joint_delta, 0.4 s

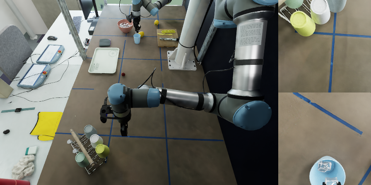R joints 43 -69 110 -95 117 26, 452 -285 139, 0 0 -100, 51 -86 0, 21. L joints -93 -88 -99 -80 -136 0, 466 824 272, -1 0 -100, 5 -100 0, 88. Camera 380 1114 1011, 2 -57 -82, -100 -3 -1

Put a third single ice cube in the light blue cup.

R496501505496497504480
